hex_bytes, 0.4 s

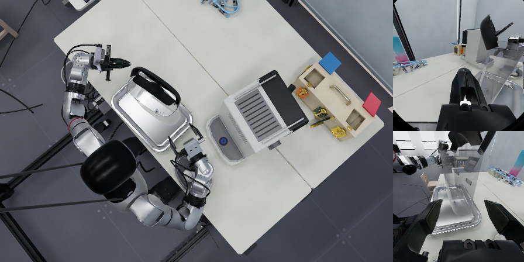R -57 1214 184, -53 13 84, 84 2 54, 81. L -243 1178 424, 100 -7 -6, -6 -2 -100, 0. Camera 1356, 0 99 15, 100 0 0

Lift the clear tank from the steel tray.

81781983C80E8377ED00086184B8717548C77EFFFF
